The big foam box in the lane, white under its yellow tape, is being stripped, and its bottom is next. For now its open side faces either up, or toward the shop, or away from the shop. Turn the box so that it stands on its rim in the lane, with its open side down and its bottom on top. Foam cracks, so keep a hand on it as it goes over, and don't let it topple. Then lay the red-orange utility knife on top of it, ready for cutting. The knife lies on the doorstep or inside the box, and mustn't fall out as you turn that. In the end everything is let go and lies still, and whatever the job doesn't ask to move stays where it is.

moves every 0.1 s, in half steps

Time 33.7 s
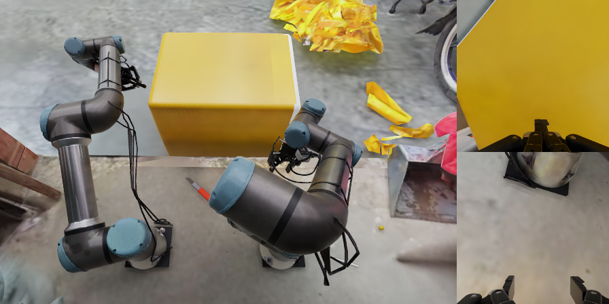C562 R551748362477592468406471485069 L405741466590530469543448574001

R455502485506490497500
R453502484508490497500
R453502484508490497500
R451502484508490497500
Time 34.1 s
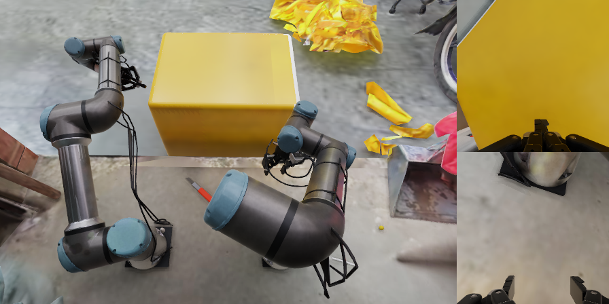C562 R545748360479593470406472480069 L405741466590530469543448574001

R451502484508490499500
R461502488506492499500
R461502488506492499500
R461502488506492499500
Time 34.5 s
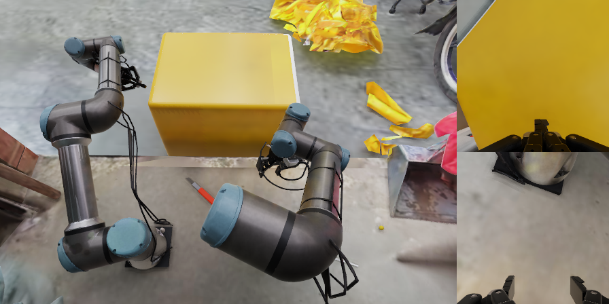C562 R540748359481594471407474476069 L405741466590530469543448574001

R458502489506490499500
R454502490506490499500
R451502488506490497500
R449502488508490497500
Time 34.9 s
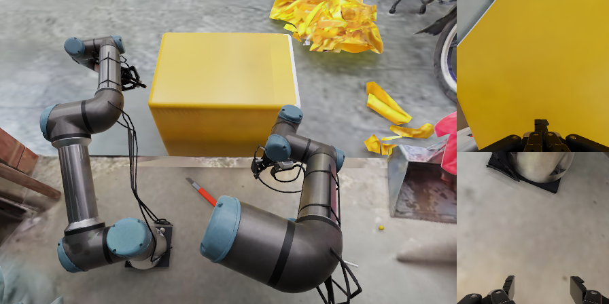C562 R535748358483595473407475472069 L405741466590530469543448574001

R449502488508490497500
R449502488508488499500
R462502490506492499500
R462502492506492499500
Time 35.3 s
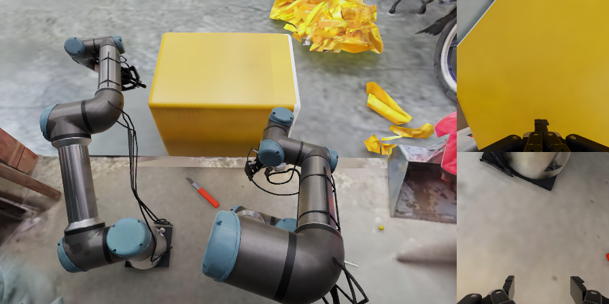C562 R530749356485596475409477467069 L405741466590530469543448574001

R460502493506492499500
R456502493506490499500
R452502492506490499500
R450502492506490497500
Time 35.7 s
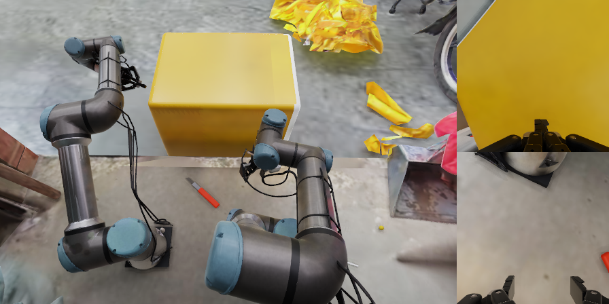C562 R525749356486596476410478463069 L405741466590530469543448574001

R450502492508490497500
R450502492508490497500
R450502492508490499500
R460502493506492499500
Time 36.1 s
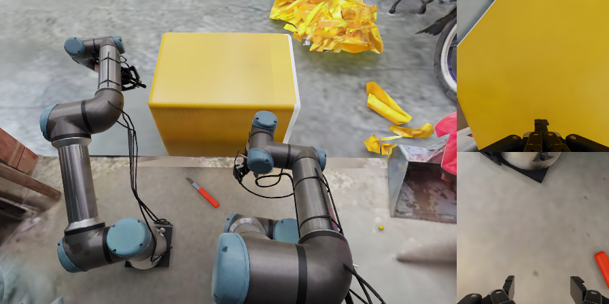C562 R519749355488597478411480459069 L405741466590530469543448574001

R460502493506492499500
R461502495506492499500
R457502495506490499500
R453502496506490499500
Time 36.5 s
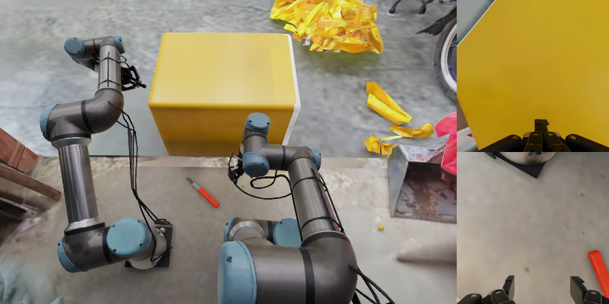C562 R514749354490597480413482455069 L405741466590530469543448574001

R450502494506490499500
R448502495506490499500
R448502495508490497500
R449502497508488497500
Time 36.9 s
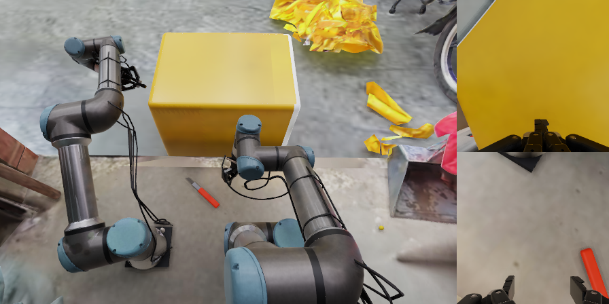C562 R509749354491598482414483451069 L405741466590530469543448574001

R461500497506492499500
R461500498506492499500
R461500498506492499500
R455500499506490499500
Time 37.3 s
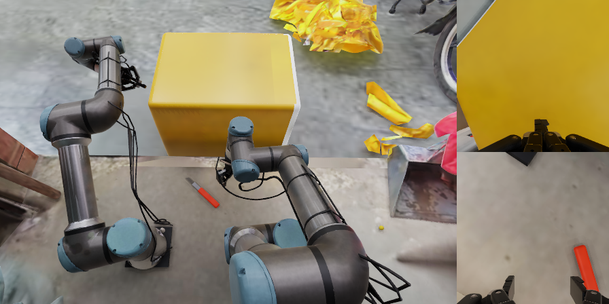C562 R504750353493598484416485448069 L405741466590530469543448574001

R453502500508490499500
R451502498508490497500
R449502499508490497500
R449500499508490497500
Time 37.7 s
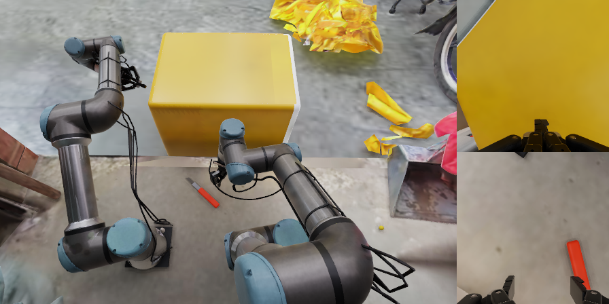C562 R498750353494599487418488444069 L405741466590530469543448574001

R449500499508488499500
R461500498506492499500
R462500500506492499500
R460500501506492499500
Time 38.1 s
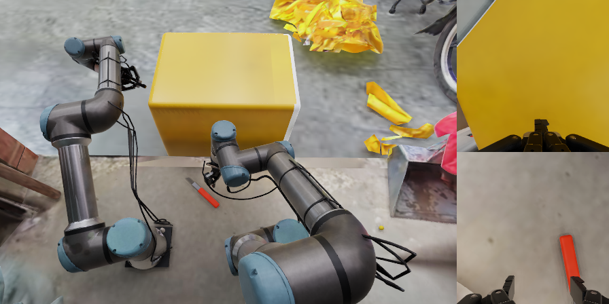C562 R493750353495599489421490440069 L405741466590530469543448574001

R456500501506490499500
R452500502506490499500
R451500500506490499500
R449500500506490497500
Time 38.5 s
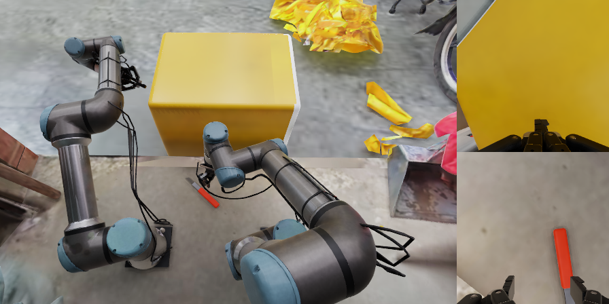C562 R488750353496600491423492437069 L405741466590530469543448574001

R449500500508490497500
R449500500508490497500
R460500501506492499500
R462500502506492499500
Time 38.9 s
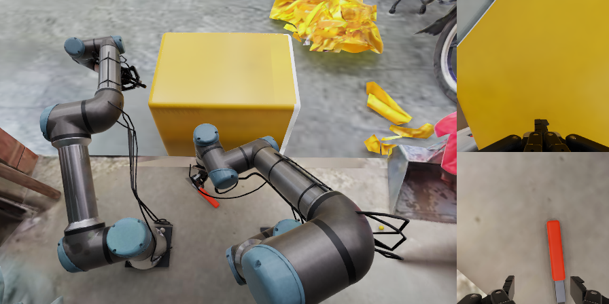C562 R482750353498600494425494434069 L405741466590530469543448574001

R466500502504492499500
R466500502504492499500
R466500502504492499500
R468500501504492499500
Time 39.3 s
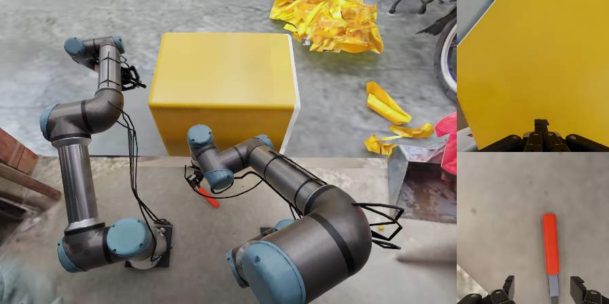C562 R478750354499600495428496431069 L405741466590530469543448574001

R470500501504494499500
R474500500504494499500
R476500502504496499500
R478500502504496499500
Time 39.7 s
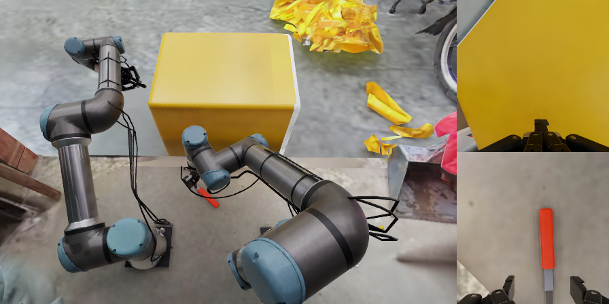C562 R475750354499600496429497429069 L405741466590530469543448574001

R480500501
R482500501504496499500
R484500501
R484500501
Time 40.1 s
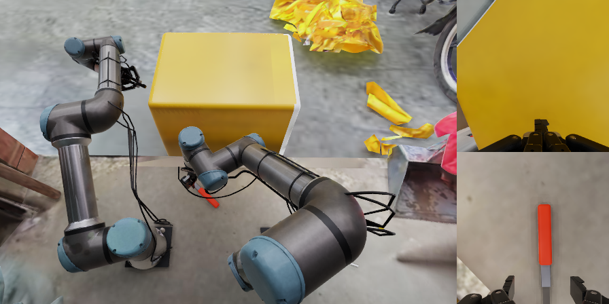C562 R473750354500600498430498428069 L405741466590530469543448574001

R486500500
R488500500502498500500
R488500500
R490500500
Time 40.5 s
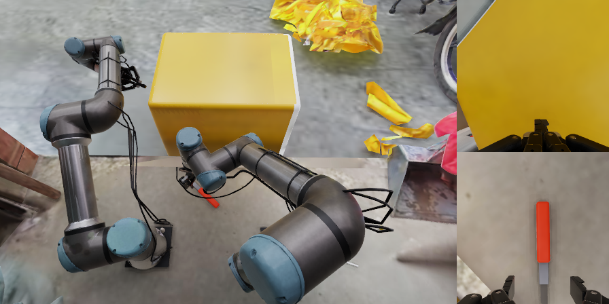C562 R471751354500600498431499428069 L405741466590530469543448574001

R490500500502498500500
R490498500
R490498500
R490498500502496500500
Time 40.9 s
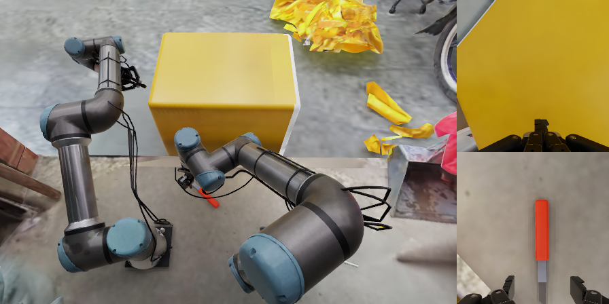C562 R470751354500600499431499427069 L405741466590530469543448574001

R490500502
R490500502
R490500502
R490500500
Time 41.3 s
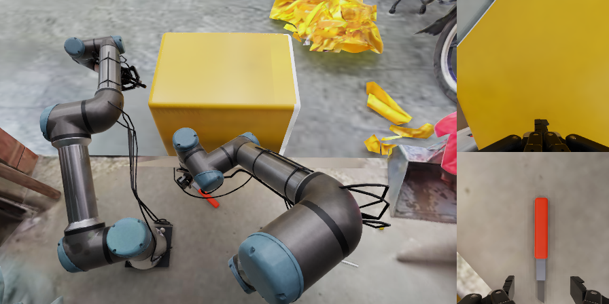C562 R469751354500600499432500426069 L405741466590530469543448574001

R492500499
R496498499
R498498500
R498498500
hold
R507504493
R513510484
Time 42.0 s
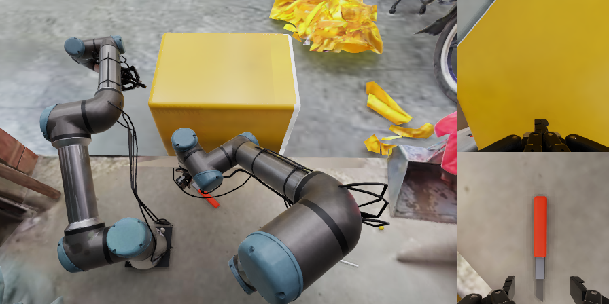C562 R469751354500600499432500426069 L405741466590530469543448574001

R520516476
R526520471
R530522471
R530524471
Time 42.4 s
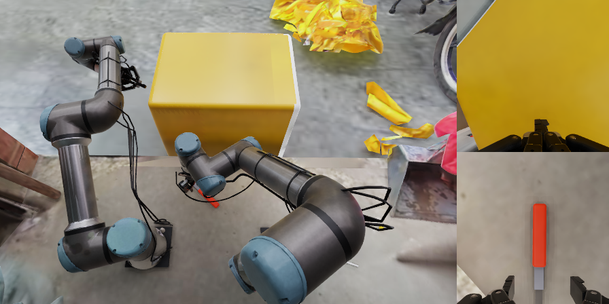C562 R471753351500600499433500426069 L405741466590530469543448574001

R530528471
R528528473
R526528473
R522526476
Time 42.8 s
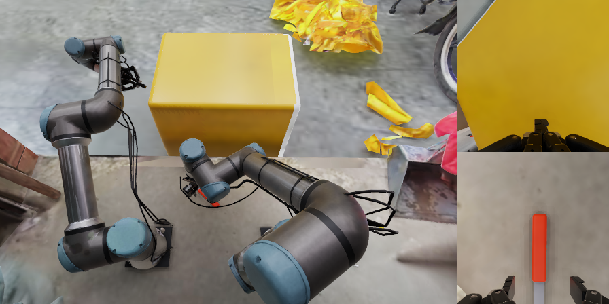C562 R475756348500600499433500426069 L405741466590530469543448574001

R521524478
R517524483
R514524487
R510524490
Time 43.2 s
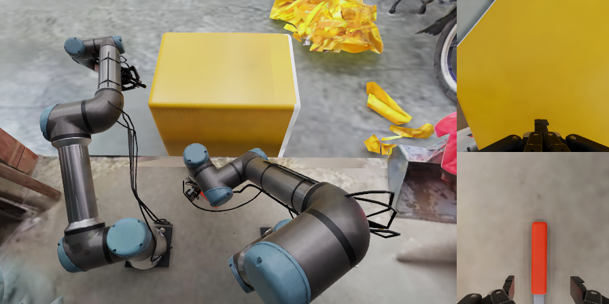C562 R477759346500600499433500426069 L405741466590530469543448574001

R509522492
R507522493
R505520493
R505518493
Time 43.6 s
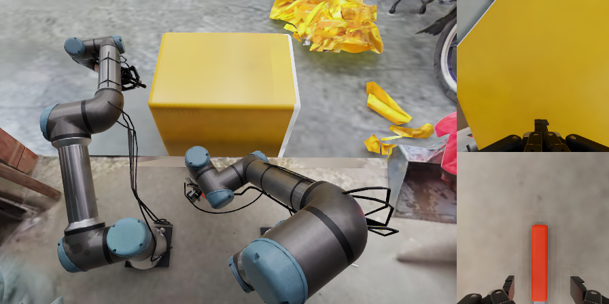C562 R477762345500600499433500426069 L405741466590530469543448574001

R505516495
R505516495
R505514495
R503512495
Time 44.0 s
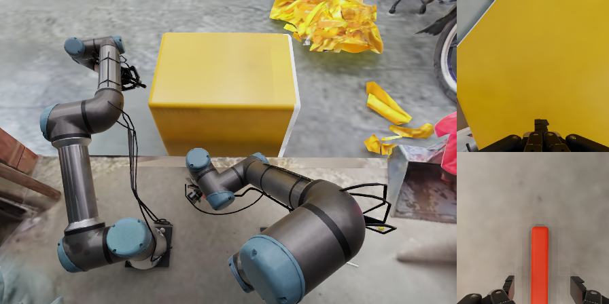C562 R478764344500600499433500426069 L405741466590530469543448574001

R503512495
R503510495
R504510497
R504510497
